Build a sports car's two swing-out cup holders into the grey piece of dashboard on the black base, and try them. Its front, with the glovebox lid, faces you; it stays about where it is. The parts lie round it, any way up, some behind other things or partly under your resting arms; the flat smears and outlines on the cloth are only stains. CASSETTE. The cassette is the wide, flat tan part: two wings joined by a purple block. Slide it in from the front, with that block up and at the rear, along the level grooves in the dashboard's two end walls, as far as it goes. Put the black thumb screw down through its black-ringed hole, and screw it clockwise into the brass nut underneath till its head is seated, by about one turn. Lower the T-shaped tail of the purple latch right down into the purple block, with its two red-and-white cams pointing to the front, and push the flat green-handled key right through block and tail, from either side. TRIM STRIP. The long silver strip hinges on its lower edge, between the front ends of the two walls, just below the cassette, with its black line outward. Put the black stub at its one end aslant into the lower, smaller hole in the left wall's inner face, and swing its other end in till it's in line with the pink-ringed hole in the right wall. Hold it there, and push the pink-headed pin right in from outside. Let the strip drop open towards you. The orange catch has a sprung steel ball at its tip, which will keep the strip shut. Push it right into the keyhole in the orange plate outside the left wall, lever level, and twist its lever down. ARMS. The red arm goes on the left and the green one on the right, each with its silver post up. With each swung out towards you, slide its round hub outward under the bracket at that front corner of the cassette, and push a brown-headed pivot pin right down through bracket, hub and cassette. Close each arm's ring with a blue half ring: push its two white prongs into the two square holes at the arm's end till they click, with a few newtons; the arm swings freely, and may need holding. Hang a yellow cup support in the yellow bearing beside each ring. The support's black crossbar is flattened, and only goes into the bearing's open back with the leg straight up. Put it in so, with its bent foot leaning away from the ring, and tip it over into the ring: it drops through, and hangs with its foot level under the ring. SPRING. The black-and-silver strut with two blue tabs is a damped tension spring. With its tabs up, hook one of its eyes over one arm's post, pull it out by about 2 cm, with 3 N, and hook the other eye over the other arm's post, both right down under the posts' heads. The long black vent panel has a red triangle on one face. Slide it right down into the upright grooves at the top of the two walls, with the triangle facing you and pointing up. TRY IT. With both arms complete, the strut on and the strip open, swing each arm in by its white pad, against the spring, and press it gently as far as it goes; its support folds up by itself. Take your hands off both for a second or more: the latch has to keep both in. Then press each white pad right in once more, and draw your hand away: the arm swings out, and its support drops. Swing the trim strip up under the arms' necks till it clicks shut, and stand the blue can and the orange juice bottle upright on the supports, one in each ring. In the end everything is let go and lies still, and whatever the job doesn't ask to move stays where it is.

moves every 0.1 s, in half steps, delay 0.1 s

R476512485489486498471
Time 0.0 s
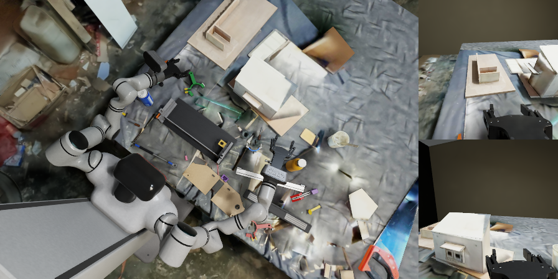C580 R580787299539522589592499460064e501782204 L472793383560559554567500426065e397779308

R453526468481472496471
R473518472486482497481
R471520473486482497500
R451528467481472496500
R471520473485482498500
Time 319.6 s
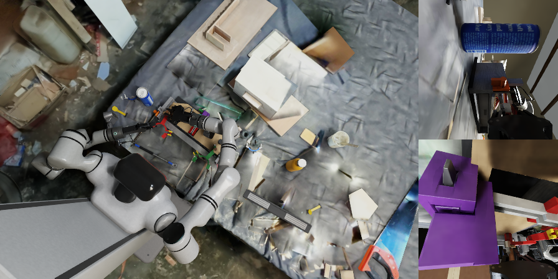C580 R453803332417544534461499408019e514750254 L440809319597499523499400499023e348770267

R502506499
R503508501
R504508500
R504508500
R503508501
R503508501
R504508500
R502506499
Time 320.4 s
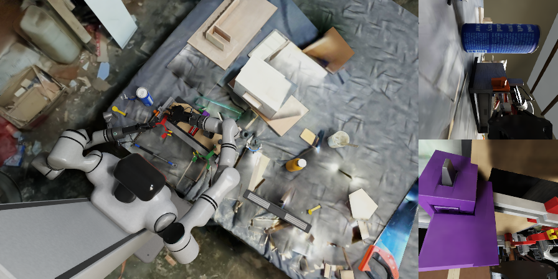C580 R453803332417544534461499408019e514750254 L440809319597499523499400499023e348770267

R502506499
R503506501
R504508500
R504508500
R503506501
R504508500
R504508500
R515490498 L475500495
R526472493 L450502489
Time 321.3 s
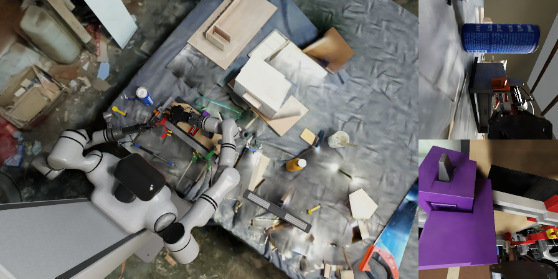C580 R453802332417544534462499408019e514749254 L439809319597499523499400499023e347769267

R536466493501502494500 L446502504496498509500
R536466493501502494500 L455500519496498519500
R527484497 L459502533495496529500
R513502499 L461506539494494535500
R504506500 L461506544496494538500
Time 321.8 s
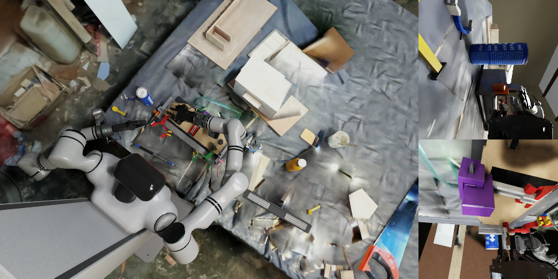C580 R458794330418545535461500408019e521745251 L428809323596514524514401503023e339760267

R503506501 L461506544494496539500
R506506501 L463504543493496538495
R506506501 L463506543496496538495e464430537
R506506501 L464506540496496538500e469424548
R506506501 L465506542496496538500
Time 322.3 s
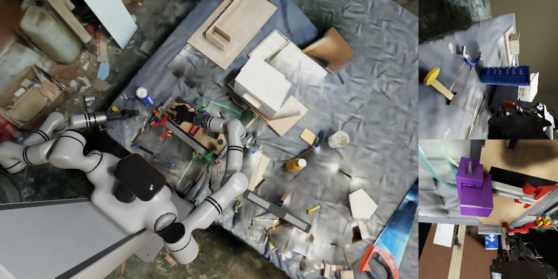C580 R458794330418545535461499408019e521745251 L418810335582550527548413512019e329739277

R504506502 L467508538496496538500
R504506502 L469508537496498538500
R506506501 L470508536496498538500
R504506500 L471508540497498540500
R503506501 L474508538497500540500
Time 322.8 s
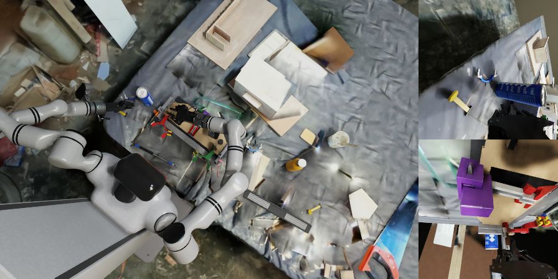C580 R458794330418545535461500408019e521745251 L410813343562574526571432521019e329716299

R504506502 L479502545500500538500
R506506501 L485498547501500535500
R506508501 L490500547499498536500e601444568
R504506502 L489502550498496542500e583466551
R504506502 L482508547493488545500e570488546
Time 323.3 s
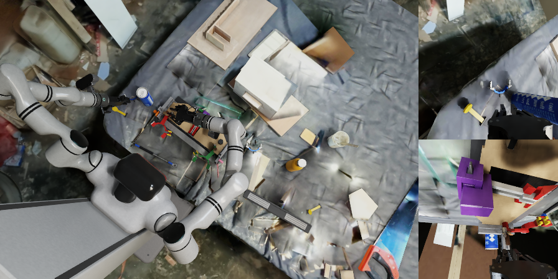C580 R458794330418545535461500408019e521745251 L405816349539589525587455522019e350696323

R503506501 L468520532487486551500e567500550
R503506501 L467526512480488553500e567510550
R503506501 L472528489475490549500e562518548
R503506501 L485522469475494535500e542520535
R503506501 L499514469481496522500e526522526
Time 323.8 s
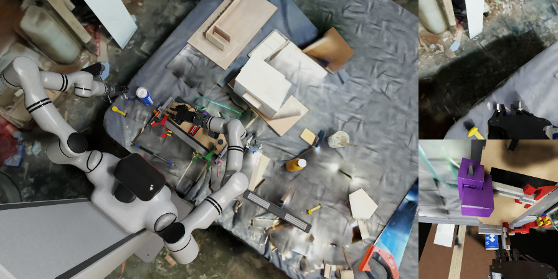C580 R458794330418545535461500408019e521745251 L399819360512596525594481529019e359697331

R503506501 L497510492491496515500
R503506501 L493508507495498515500
R503506501 L497508507497498514500
R503504501 L496508505497498514500e508534516
L497506499498498508500e498528508
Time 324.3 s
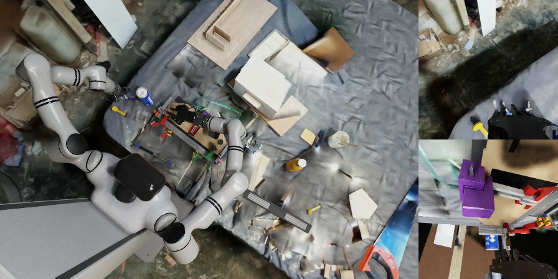C580 R459794330418545535461500408019e521745251 L398820360497598519595497532019e365701336

L493506493
L494502494
hold
hold
L498518501
L498530504497500499500
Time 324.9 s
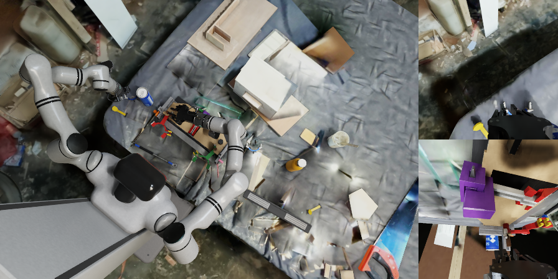C580 R459795330418546535461500408019e521745251 L398821360494598519595499533019e365705337

L498532501
L500522500e485536502
L500518500e482538502
L493520497
L493520497
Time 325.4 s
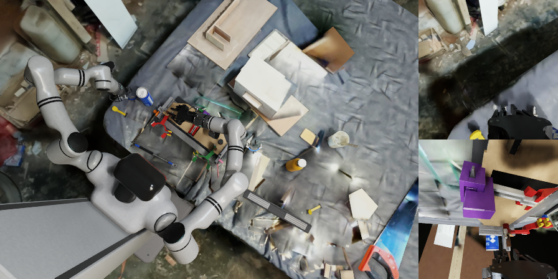C580 R459795330418546535461500408019e521745251 L398827361495598518595499533019e363712338

L500516500
L498516501
L500512500
L499510498e493518500
L499506498500502500481e492514498
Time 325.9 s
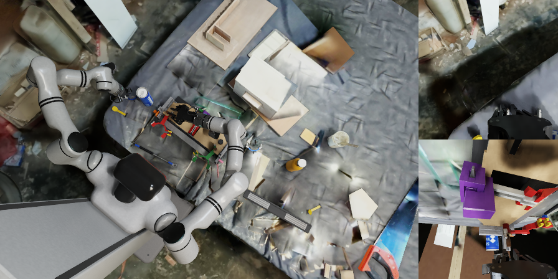C580 R459795330418546535461500408019e521745251 L397831361495598518595499533018e363715338

L496504498498502501481
L499500498498500501491
hold
hold
hold
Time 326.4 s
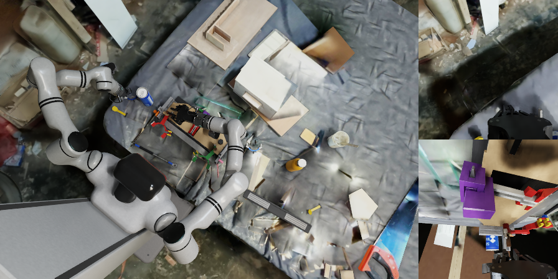C580 R459795330418546535461500408019e521745250 L397831361494598517595500532005e362715338

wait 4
R503492486512496492500 L500480500
R508484471525492487500 L500458500
R518486472526492486500 L499438503
R521494477522496486500 L498428504
R515494479519496488500 L499426506
R515496479520496490500 L498426504
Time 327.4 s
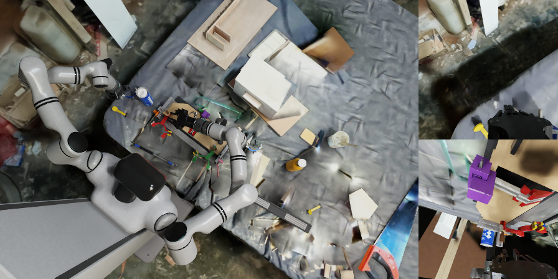C580 R460792324421547538469521408019e528745241 L397818361495598516595500532005e361707336

R515496479520496490500 L498426501
R513496480520494490500 L498426501
R511496491512498492500 L499456503
R510496486515498493500 L510460494499502498496
R513494475523494488500 L520446480493506497496
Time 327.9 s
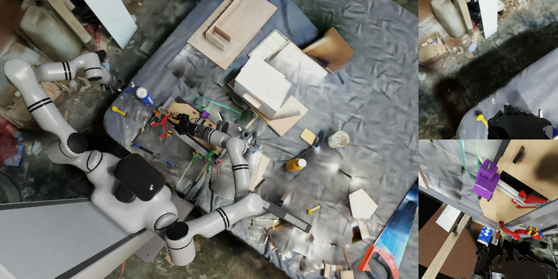C580 R462791319423548542476538411019e532746233 L398803360495598516595500532005e359696331

R513498480518496491500 L520452487496506498496
R514496484518496491500 L528470477493506497496
R512494478523494488500 L543478463487512494496
R513494480518496491500 L542482469488512493496
R513496482516498492500 L542492466487510494496
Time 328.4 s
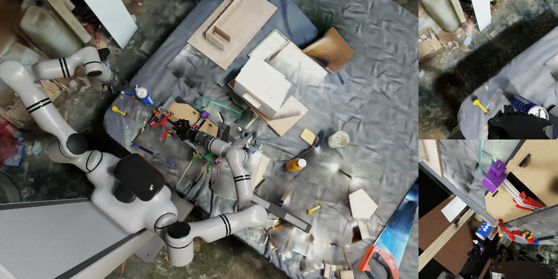C580 R464790313425547546486556419019e535747224 L406793354500600509597498525005e361694330

R511496481520496490500 L551498458485512495496e515526524
R512496478520494490500 L560500452484516494496e519532526
R510498486510498494500 L534502468490510495496
R509498487510498494500 L534502468490510495496
R508496483518496491500 L548500460487514494496
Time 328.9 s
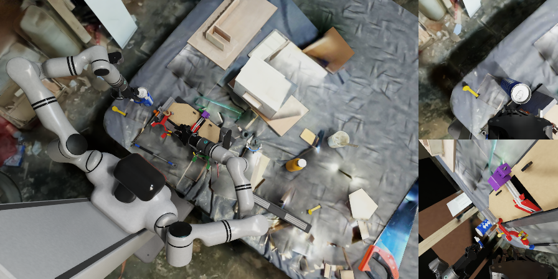C580 R466790309426546549494568427019e536749217 L417793344505600497599496516005e365698334

R510496479520496490500 L559500451483516492496
R509496487510498494500 L537500469490510495496
R509496487511498495500 L534502468490510495496
R510494482518496491500e493516467 L546500461487512494496
R511498476518496491500 L559500451483516492496
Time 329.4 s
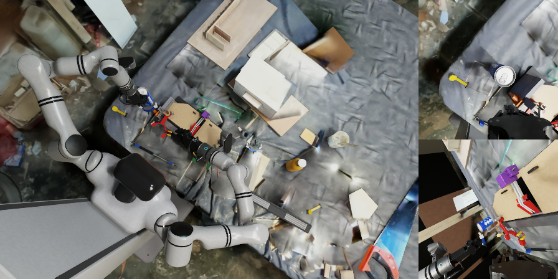C580 R467789305427544553503578438019e536750210 L429793335509598485599492506005e370703338

R506498487511496495500 L539500468490512495496e526528514
R505498485511496495500 L536502467490510495496e527532513
R507494481518496491500 L545502462485512495496
R507496477518496491500 L554502451484516494496
R507498486510498494500 L538500466490510495496
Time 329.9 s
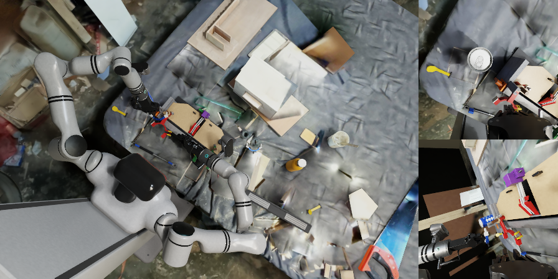C580 R469788300428542556512586451019e534753203 L441792325512595472599486497005e379710342

R504500495 L536500467488510496496
L543500463487512494496
L546500456487514494496
L536502467490512495496
L519502481494506499496
